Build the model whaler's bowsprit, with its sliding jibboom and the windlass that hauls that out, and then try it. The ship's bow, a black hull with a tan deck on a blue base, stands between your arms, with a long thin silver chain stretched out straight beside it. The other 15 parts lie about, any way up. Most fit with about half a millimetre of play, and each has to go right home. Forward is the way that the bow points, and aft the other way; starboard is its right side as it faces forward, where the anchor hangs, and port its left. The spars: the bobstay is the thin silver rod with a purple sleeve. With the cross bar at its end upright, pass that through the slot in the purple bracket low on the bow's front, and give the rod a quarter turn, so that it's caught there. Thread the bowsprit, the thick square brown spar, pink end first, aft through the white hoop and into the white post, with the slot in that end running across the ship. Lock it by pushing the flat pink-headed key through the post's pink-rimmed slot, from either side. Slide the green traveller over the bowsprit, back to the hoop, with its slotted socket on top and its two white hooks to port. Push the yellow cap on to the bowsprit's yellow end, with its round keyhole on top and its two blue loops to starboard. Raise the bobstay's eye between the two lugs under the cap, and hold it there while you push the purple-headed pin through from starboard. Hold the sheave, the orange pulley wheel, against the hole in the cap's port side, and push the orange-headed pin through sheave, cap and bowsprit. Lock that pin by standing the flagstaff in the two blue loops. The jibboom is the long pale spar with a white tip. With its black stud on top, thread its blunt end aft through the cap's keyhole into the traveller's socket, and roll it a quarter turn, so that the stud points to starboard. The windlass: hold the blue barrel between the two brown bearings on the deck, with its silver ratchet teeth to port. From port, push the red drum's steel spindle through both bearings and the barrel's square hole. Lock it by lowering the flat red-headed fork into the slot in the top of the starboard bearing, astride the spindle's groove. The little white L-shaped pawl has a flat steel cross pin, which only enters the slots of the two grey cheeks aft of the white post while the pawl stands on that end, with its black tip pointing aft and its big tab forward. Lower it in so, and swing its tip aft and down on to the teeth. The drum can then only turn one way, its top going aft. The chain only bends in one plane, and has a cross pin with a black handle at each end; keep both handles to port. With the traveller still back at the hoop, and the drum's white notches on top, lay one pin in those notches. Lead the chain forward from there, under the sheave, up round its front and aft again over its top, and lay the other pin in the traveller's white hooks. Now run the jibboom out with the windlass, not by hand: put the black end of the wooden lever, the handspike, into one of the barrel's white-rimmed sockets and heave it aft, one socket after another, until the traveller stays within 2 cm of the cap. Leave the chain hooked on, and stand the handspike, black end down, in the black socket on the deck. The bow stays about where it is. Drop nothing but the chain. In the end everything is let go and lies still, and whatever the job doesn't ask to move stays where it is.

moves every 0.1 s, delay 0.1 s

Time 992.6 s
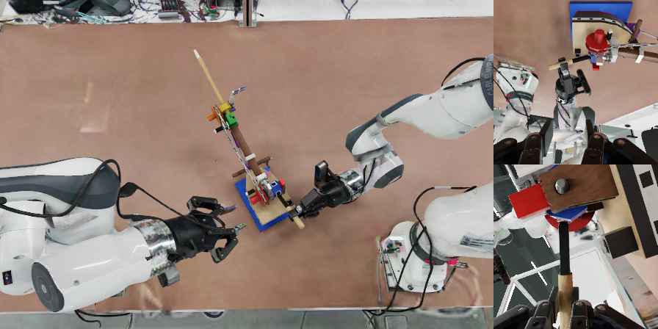C570 R533717285413498451514594471015e632605319 L498660276566565537450501587037e340600252

R508493487483498489490
R510489485480498487490
R508485492479498486490
R507484499479498485490
